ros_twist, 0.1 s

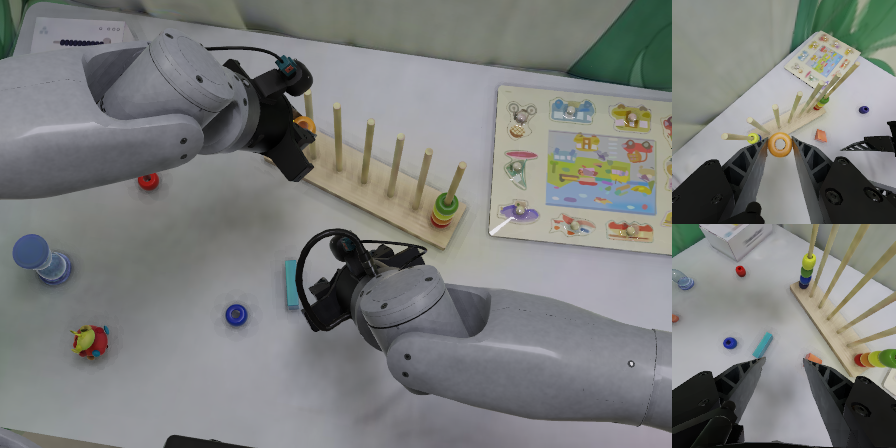R 304 -12 130, 38 32 -87, 64 -77 0, 44. L 428 56 239, 34 -36 -87, -73 -69 0, 27. Camera 81 -39 1092, 28 4 -96, 16 -99 0

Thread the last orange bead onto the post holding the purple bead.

right_twist: {linear: {x: -0.040, y: 0.063, z: -0.026}, angular: {x: 0.01, y: 0.04, z: 0.13}}
right_gripper: {position: 0.044}
left_twist: {linear: {x: 0.056, y: 0.035, z: 0.022}, angular: {x: 0.01, y: -0.02, z: 0.05}}
left_gripper: {position: 0.000}
